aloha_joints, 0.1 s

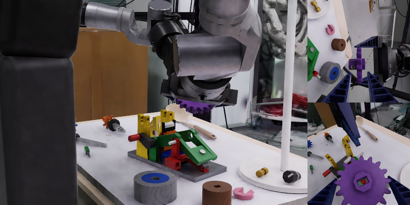R joints -24 -75 74 -112 -36 -18 -76, 273 -111 186, 41 82 -39, 85 -50 -14, 87. L joints -36 35 -39 -82 108 62 87, 309 -47 219, -12 -90 -42, -10 -41 91, 29. Camera -261 -909 385, 47 86 -21, 88 -48 0
[-0.627, 0.612, -0.687, -1.432, 1.893, 1.074, 1.516, 0.28, -0.424, -1.312, 1.285, -1.954, -0.621, -0.309, -1.333, 0.84]

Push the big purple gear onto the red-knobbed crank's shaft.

[-0.627, 0.612, -0.687, -1.432, 1.893, 1.074, 1.516, 0.28, -0.419, -1.300, 1.278, -1.944, -0.618, -0.322, -1.343, 0.45]
